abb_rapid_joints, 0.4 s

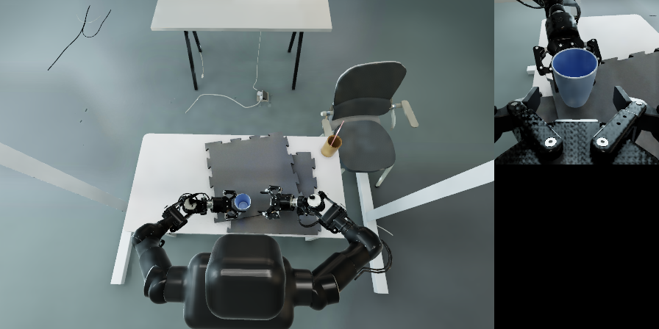R joints 49 -44 17 87 53 3 -41, 325 -65 218, 9 88 -47, 99 -10 -1, 88. L joints -36 23 -22 -67 -45 -13 39, 330 12 139, 13 -93 -34, 99 14 -1, 72. Camera 72 -31 1303, 38 3 -93, 3 -100 -1
T_ROB_R: MoveAbsJ [48.6,-43.8,17.3,86.5,52.7,3.2,-40.8], vmax, fine, tool0;
T_ROB_R: g_MoveTo 88.0;
T_ROB_L: MoveAbsJ [-36.2,22.7,-21.9,-66.6,-45.0,-13.0,39.1], vmax, fine, tool0;
T_ROB_L: g_MoveTo 71.6;

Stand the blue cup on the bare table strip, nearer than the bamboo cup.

T_ROB_R: MoveAbsJ [50.6,-44.4,14.7,86.5,53.8,4.3,-39.9], vmax, fine, tool0;
T_ROB_L: MoveAbsJ [-39.7,21.4,-18.1,-64.3,-47.5,-14.4,39.4], vmax, fine, tool0;
T_ROB_L: g_MoveTo 65.3;
